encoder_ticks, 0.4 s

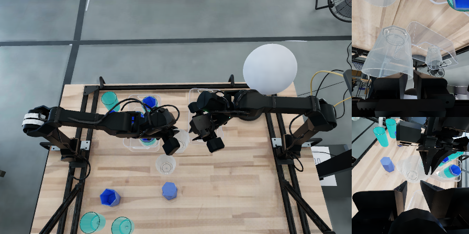R joints -7 95 89 -50 -13 -27, 12 -43 242, -16 58 -80, 92 38 9, 28. L joints 1 92 71 -23 -15 -21, 45 21 208, 26 -70 -67, 90 43 -10, 9. Camera -285 20 1018, 43 0 -90, -1 -100 -1
1970,3129,3058,1479,1901,1742,28,2055,3090,2850,1786,1880,1805,9

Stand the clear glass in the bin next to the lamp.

2002,3196,3092,1493,1876,1710,28,2069,3118,2890,1767,1871,1792,0
